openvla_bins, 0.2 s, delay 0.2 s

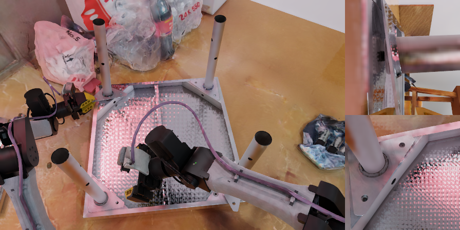R -112 166 669, -78 32 55, 6 -82 56, 90. L -302 -56 906, 90 -34 26, 3 -56 -83, 12. Camera 831, 0 -54 -84

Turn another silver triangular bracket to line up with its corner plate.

140 114 120 126 141 135 255 122 130 126 129 126 126 31
